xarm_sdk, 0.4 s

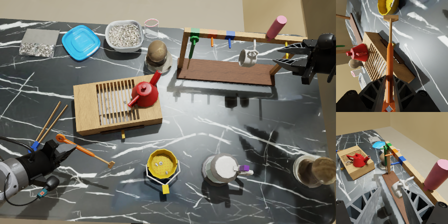R 509 -301 292, 40 71 -58, 87 -50 0, 31. L 277 246 148, 53 -51 -68, -50 45 -74, 10. Camera 164 3 854, 30 -3 -95, 3 -100 4
right.set_servo_cartesian([509.4, -301.3, 291.8, -179.6, -54.9, 59.9])
right.set_gripper_position(324)
left.set_servo_cartesian([277.0, 246.1, 148.1, -132.6, -0.8, -132.7])
left.set_gripper_position(106)

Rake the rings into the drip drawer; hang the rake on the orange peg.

right.set_servo_cartesian([509.3, -301.2, 291.8, -179.5, -54.8, 59.8])
right.set_gripper_position(330)
left.set_servo_cartesian([309.9, 238.6, 163.4, -127.8, 11.2, -144.9])
left.set_gripper_position(0)
